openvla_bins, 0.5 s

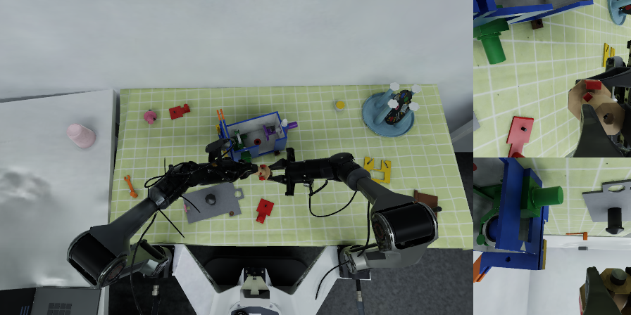R 100 50 898, -84 11 54, -6 96 -28, 22. L 40 33 850, 75 -5 66, 63 -23 -74, 25. Camera 999, -6 -33 -94

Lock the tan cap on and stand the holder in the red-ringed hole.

128 128 128 128 128 128 26 132 131 132 127 128 128 36
